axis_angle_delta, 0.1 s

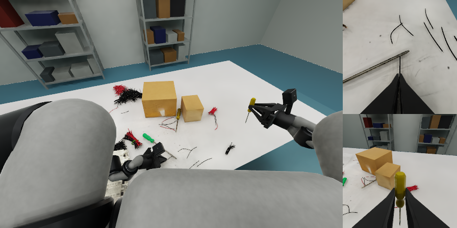R 441 -279 248, 80 58 -17, 58 -81 0, 17. L 302 92 12, 33 -73 -59, -91 -42 1, 2. Base. Camera 61 58 594, 69 1 -73, 2 -100 1

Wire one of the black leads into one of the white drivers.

right position: 0.0 0.0 0.0; gripper: 0.0
left position: -0.4 1.1 0.3; rotation: -0.73 -0.46 0.51 0.2; gripper: 0.0
base: 0.0 0.0 0.0
